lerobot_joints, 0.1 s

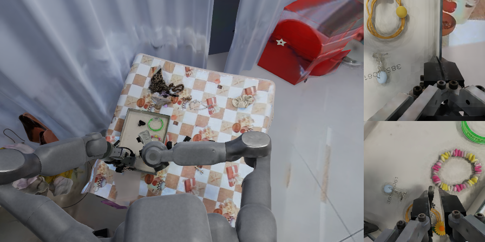R joints 1 72 -60 101 123 -26 73, 424 104 118, 35 18 -92, 43 -90 -2, 15. L joints -41 -44 115 -101 -39 1 34, 346 173 76, -13 -38 -92, -96 29 2, 3. Camera 27 -32 1415, 37 -2 -93, -8 -100 -1
{"right_j1.pos": 1.1, "right_j2.pos": 72.3, "right_j3.pos": -59.6, "right_j4.pos": 101.1, "right_j5.pos": 123.1, "right_j6.pos": -25.7, "right_j7.pos": 73.5, "right_grip.pos": 17, "left_j1.pos": -40.5, "left_j2.pos": -43.7, "left_j3.pos": 114.8, "left_j4.pos": -101.5, "left_j5.pos": -39.1, "left_j6.pos": 1.3, "left_j7.pos": 34.1, "left_grip.pos": 3}

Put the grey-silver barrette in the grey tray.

{"right_j1.pos": 3.3, "right_j2.pos": 76.8, "right_j3.pos": -59.8, "right_j4.pos": 93.9, "right_j5.pos": 123.4, "right_j6.pos": -29.0, "right_j7.pos": 70.7, "right_grip.pos": 0, "left_j1.pos": -40.5, "left_j2.pos": -43.7, "left_j3.pos": 114.8, "left_j4.pos": -101.5, "left_j5.pos": -39.1, "left_j6.pos": 1.3, "left_j7.pos": 34.1, "left_grip.pos": 0}
